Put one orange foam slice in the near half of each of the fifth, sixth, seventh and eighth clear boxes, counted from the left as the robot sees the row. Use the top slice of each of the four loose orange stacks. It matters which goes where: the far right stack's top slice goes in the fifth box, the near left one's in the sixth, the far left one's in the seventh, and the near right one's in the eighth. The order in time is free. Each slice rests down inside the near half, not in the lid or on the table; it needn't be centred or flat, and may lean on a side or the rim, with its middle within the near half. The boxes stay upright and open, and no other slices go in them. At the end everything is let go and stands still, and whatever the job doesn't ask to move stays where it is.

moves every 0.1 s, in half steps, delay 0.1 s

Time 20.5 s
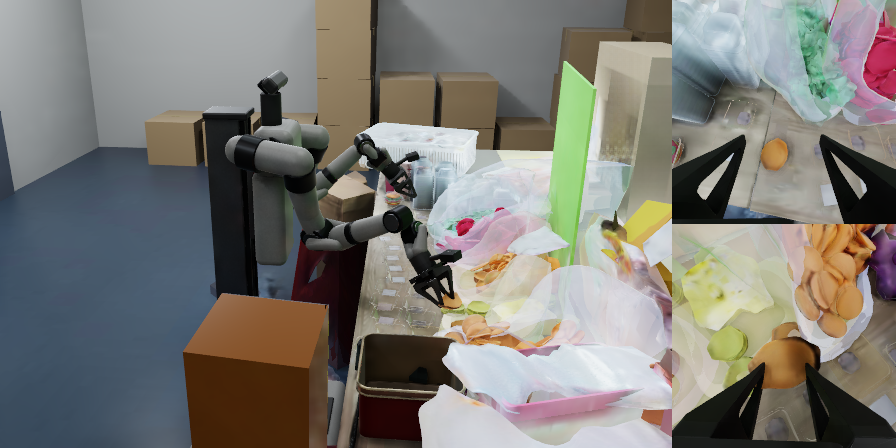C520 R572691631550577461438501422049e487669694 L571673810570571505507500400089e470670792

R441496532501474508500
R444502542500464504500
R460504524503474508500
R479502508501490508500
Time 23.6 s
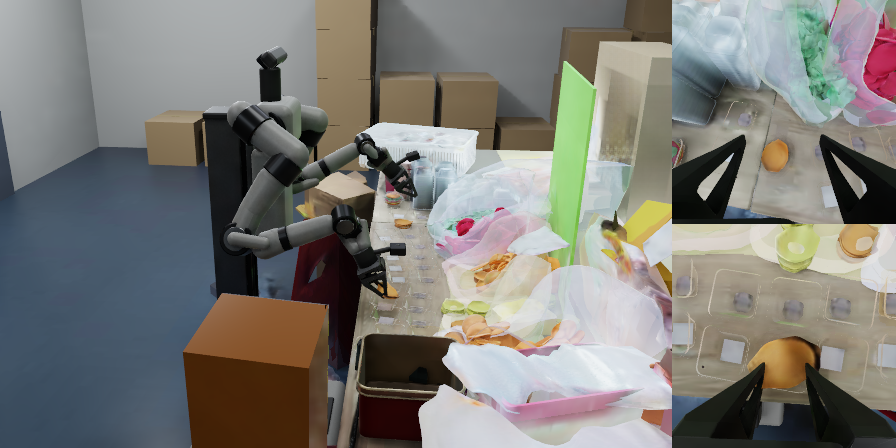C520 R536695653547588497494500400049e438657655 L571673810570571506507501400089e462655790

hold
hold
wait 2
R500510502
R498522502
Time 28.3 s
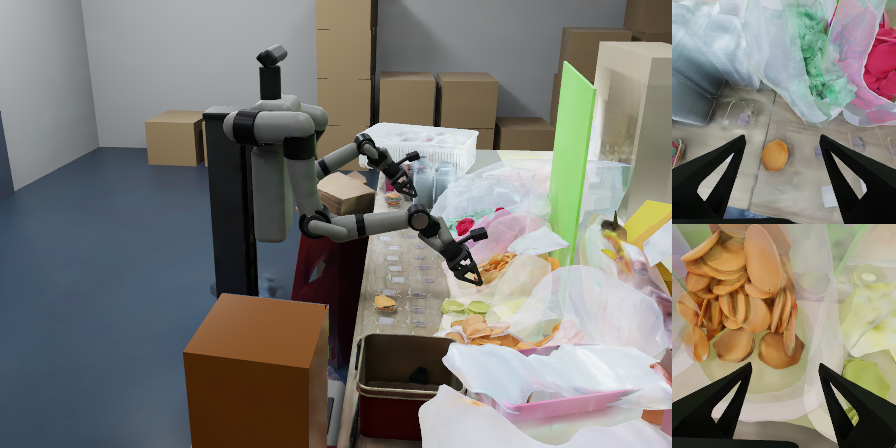C520 R604694674570572498499499400083e488650676 L571673810570571505507500400089e462654789

R518504500e516490517
R514506503e512492517
R513508505
R511510507
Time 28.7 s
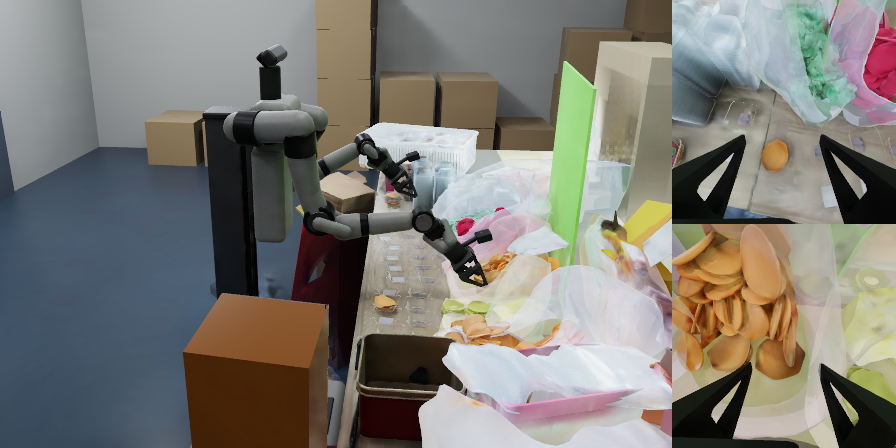C520 R606695674570571498499498400083e491649677 L571673810570571505507500400089e462654789

R514506501
R514500503
R508496501
R506494499
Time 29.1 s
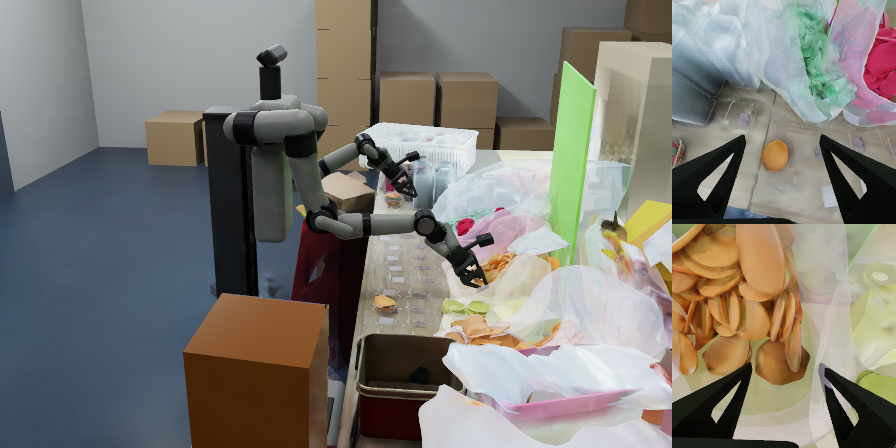C520 R608698675570571498499498400083e492648678 L571673810570571505507500400089e462654789

R504494500
R504494500
R504496502
R504496502
R504496502
R504494500
R504496500
R502496500
R502496502
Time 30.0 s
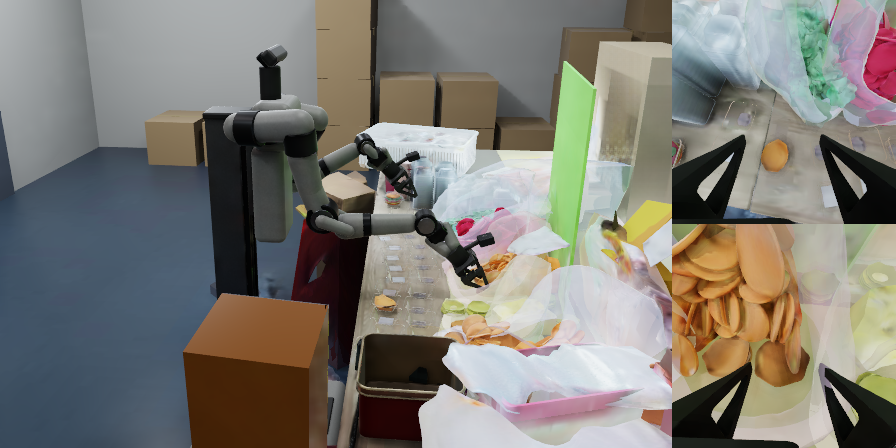C520 R608698675570571498499499400083e493648678 L571673810570571505507500400089e462654789

R502496502
R502496502
R502496500
R502504502
R502512504
R503514506
R502510504
R504508502
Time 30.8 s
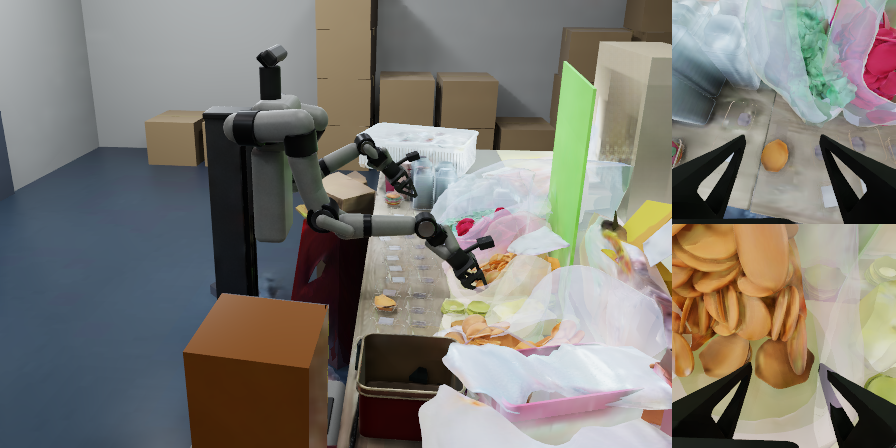C520 R608701675570572499499499400083e493647678 L571673810570571505507500400089e462654789

R504506500
R502508500
R502506500
R502502500500500498495
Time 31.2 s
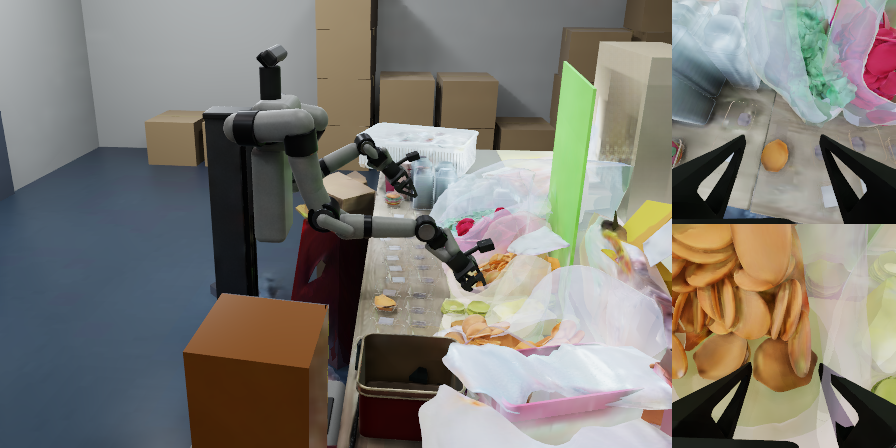C520 R609703676570571499499499400083e494647679 L571673810570571505507500400089e462654789

R502498500500500498495
R500498500502500500495
R500498500502500500495
R500498500502500500495
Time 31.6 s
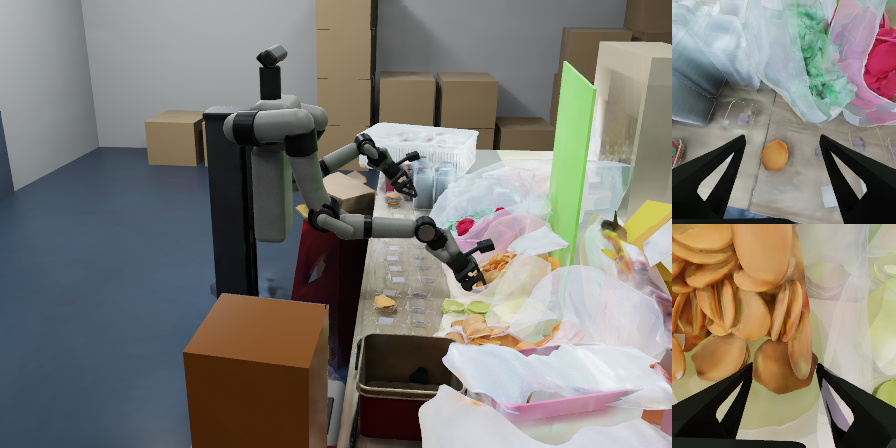C520 R609703676571571499499499400076e494647679 L571673810570571505507500400089e462654789

R500498500500500500495
R500498500500500500495
R500498500502500500495
R500498500502500500495
